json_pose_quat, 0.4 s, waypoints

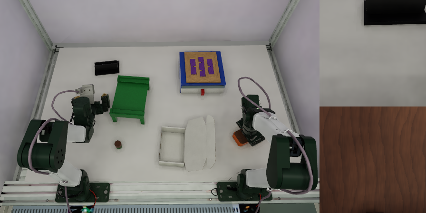R 231 -367 21, 16 -30 -94, -91 -42 -2, 60. L 388 303 68, 91 6 -41, 8 -100 2, 93. Camera -168 6 954, 50 0 -87, -1 -100 -1
{"right": {"position": [0.231, -0.367, 0.021], "rotation": [0.084, 0.830, -0.531, 0.148], "gripper": 0.060}, "left": {"position": [0.388, 0.303, 0.068], "rotation": [0.014, -0.840, -0.037, -0.542], "gripper": 0.093}}

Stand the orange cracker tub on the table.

{"right": {"position": [0.229, -0.367, 0.021], "rotation": [0.088, 0.834, -0.525, 0.145], "gripper": 0.083}, "left": {"position": [0.388, 0.303, 0.069]}}
